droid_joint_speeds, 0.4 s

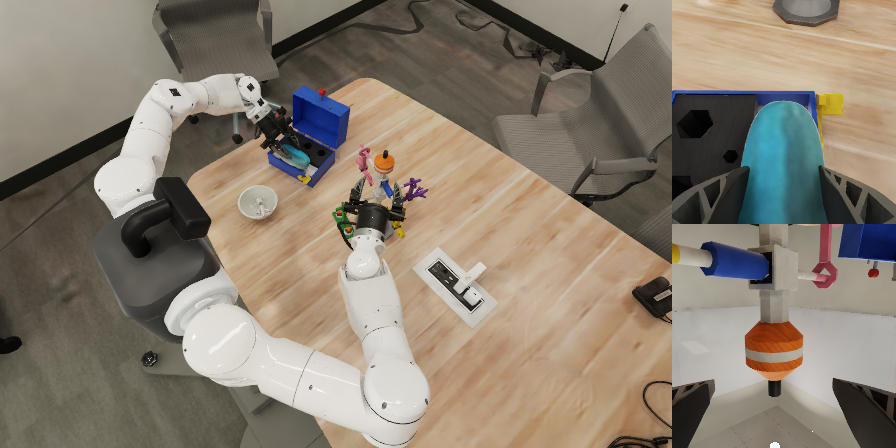R joints 3 -31 -28 -119 -103 24 21, 500 -32 335, 76 65 0, -65 76 0, 76. L joints 5 -35 41 -45 -73 -22 -66, 478 365 92, 22 -67 -71, -95 -31 0, 39. Camera 44 -447 1146, 31 41 -86, 79 -61 0

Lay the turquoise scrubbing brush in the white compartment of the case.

[0.00, 0.00, 0.00, 0.00, 0.00, 0.00, 0.00, 0.07, 0.09, -0.05, -0.01, 0.08, -0.04, -0.05, 0.01, 0.61]
